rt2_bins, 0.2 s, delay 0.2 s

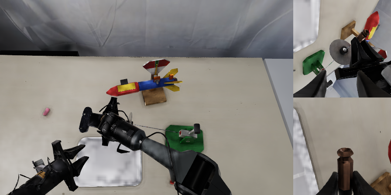R 323 96 157, 45 15 -88, 89 -18 42, 17. L 188 168 204, 68 -54 -49, 68 23 69, 34. Camera -4 -3 926, 48 -5 -88, -2 -100 4

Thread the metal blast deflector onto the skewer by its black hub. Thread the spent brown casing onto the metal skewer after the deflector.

0 127 125 127 128 128 128 255 128 128 128 128 128 128 166
